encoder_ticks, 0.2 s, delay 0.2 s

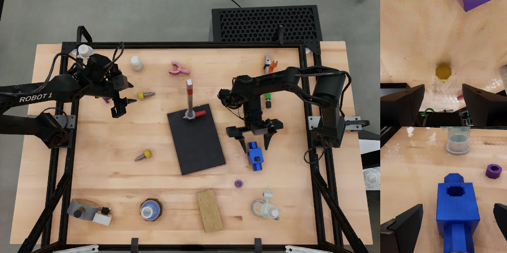R joints -21 120 60 -71 -48 -140, -41 -220 51, -86 -15 -49, -17 99 -1, 66. L joints 44 77 24 -2 19 25, 157 209 52, 14 -62 -77, 98 22 0, 49. Camera -160 -3 949, 21 1 -98, 0 -100 -1
1809,3414,2730,1243,1500,460,66,2550,2928,2327,2024,2262,2338,49

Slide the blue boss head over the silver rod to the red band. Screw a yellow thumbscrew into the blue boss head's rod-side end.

1821,3416,2714,1273,1492,472,66,2544,2955,2321,2060,2258,2329,50
